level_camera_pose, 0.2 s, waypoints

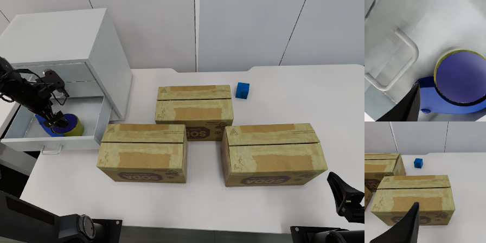R 309 402 110, -4 49 87, 100 4 2, 100. L -440 497 363, 0 99 16, 69 12 -71, 96. Camera 705, -6 84 53, 100 8 0
R577601278496549587600504502100 L390624341500599516569512429096

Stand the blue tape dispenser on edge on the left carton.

L391626339501599512568508427096
